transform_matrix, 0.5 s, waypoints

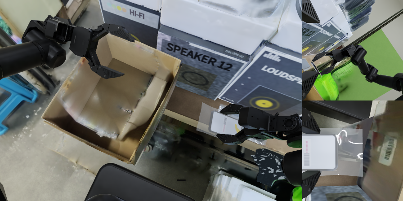R 418 -139 193, 1 51 -86, 98 17 11, 74. L 425 194 393, 0 -100 0, -82 0 -57, 94. Camera 164 16 913, 31 13 -94, 40 -92 0
right matrix: -0.204 0.979 0.006 0.418 0.845 0.173 0.506 -0.139 0.494 0.108 -0.862 0.193; gripper: 0.074
left matrix: -0.572 -0.820 -0.003 0.425 0.003 0.002 -1.000 0.194 0.820 -0.572 0.001 0.393; gripper: 0.094

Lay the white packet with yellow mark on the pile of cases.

right matrix: -0.023 1.000 0.003 0.467 0.998 0.023 0.066 -0.238 0.066 0.004 -0.998 0.099; gripper: 0.062
left matrix: -0.574 -0.819 -0.004 0.426 0.003 0.002 -1.000 0.194 0.819 -0.574 0.001 0.394
